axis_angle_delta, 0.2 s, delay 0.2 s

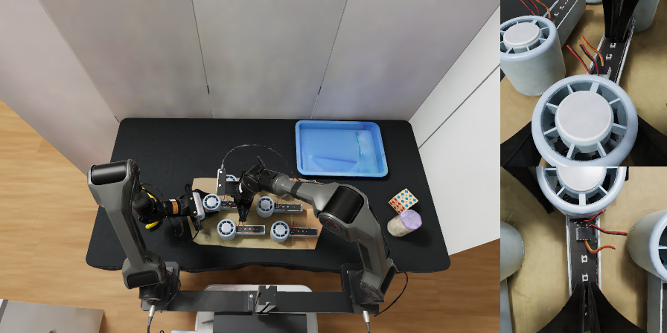R 248 76 57, 3 25 -97, 100 -2 2, 0. L 250 166 29, 30 -80 -53, -94 -32 -4, 59. Camera -110 30 1013, 46 1 -89, 2 -100 0

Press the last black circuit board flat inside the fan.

right position: -0.1 -0.1 -0.8; rotation: -0.88 0.23 0.42 0.4
left gripper: 1.8
